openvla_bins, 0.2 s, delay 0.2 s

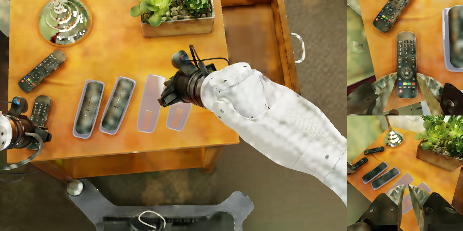R -3 -75 1020, -42 -16 89, 80 -54 28, 15. L -360 45 1114, 5 3 100, 98 18 -6, 42. Camera 1099, 0 -29 -96

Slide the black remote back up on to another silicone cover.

127 142 109 105 99 144 153 143 121 95 148 136 156 0
